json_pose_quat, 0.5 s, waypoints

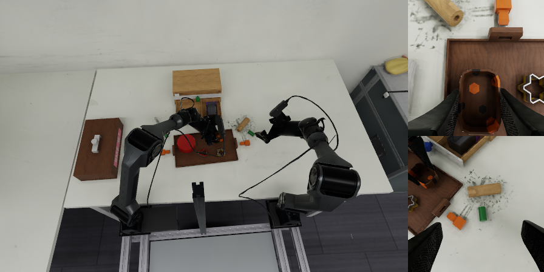R 315 -251 135, 50 44 -75, 66 -75 0, 89. L 340 -49 36, 2 -52 -86, -100 -7 1, 44. Camera -171 18 954, 49 -1 -87, -5 -100 -1
{"right": {"position": [0.315, -0.251, 0.135], "rotation": [0.124, -0.874, -0.330, -0.333], "gripper": 0.089}, "left": {"position": [0.340, -0.049, 0.036], "rotation": [0.188, 0.705, -0.656, 0.192], "gripper": 0.044}}

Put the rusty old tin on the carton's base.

{"right": {"position": [0.314, -0.251, 0.135], "gripper": 0.090}, "left": {"position": [0.342, -0.047, 0.021], "rotation": [0.181, 0.707, -0.655, 0.195], "gripper": 0.033}}
